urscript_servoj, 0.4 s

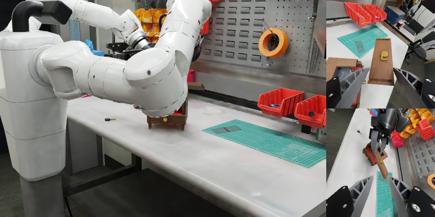R joints 20 -2 11 -117 33 24 68, 424 -213 275, 54 50 -68, 80 -6 59, 35. L joints 137 62 -137 -91 -130 33 -25, 464 -85 207, 11 -73 -68, -80 -47 37, 59. Camera -434 -978 471, 67 69 -28, 72 -70 0
servoj([0.3551, -0.0265, 0.1896, -2.0465, 0.5701, 0.4127, 1.1834]) # right
rq_move(148) # right
servoj([2.3882, 1.0838, -2.3967, -1.5951, -2.2692, 0.5836, -0.4383]) # left
rq_move(75) # left

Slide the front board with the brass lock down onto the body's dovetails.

servoj([0.3709, -0.1162, 0.1933, -2.1111, 0.5054, 0.3632, 1.1146]) # right
rq_move(145) # right
servoj([2.2561, 0.9408, -2.3484, -1.6583, -2.3888, 0.7283, -0.3933]) # left
rq_move(201) # left
